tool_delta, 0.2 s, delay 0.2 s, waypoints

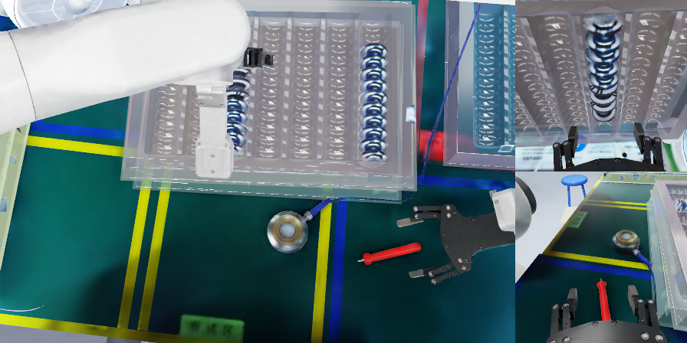R 160 827 93, -93 34 -17, -17 2 99, 62. L -83 766 339, 1 95 32, -100 0 4, 70. Camera 890, -6 97 23, 100 6 0

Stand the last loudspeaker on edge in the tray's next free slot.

R534502459499500499501 L500500500501500501501
